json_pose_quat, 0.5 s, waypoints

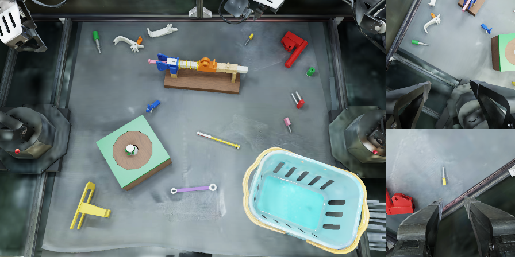R 346 -145 128, -1 3 -100, 61 80 2, 26. L 162 359 280, 12 -23 -97, -88 -48 1, 61. Camera -248 -5 862, 32 2 -95, 2 -100 -2
{"right": {"position": [0.346, -0.145, 0.128], "rotation": [0.007, -0.320, -0.947, -0.011], "gripper": 0.026}, "left": {"position": [0.162, 0.359, 0.280], "rotation": [0.070, 0.852, -0.506, 0.112], "gripper": 0.061}}

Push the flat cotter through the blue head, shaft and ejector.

{"right": {"position": [0.354, -0.162, 0.062], "rotation": [-0.004, -0.317, -0.948, 0.002], "gripper": 0.025}, "left": {"position": [0.162, 0.359, 0.281], "gripper": 0.062}}
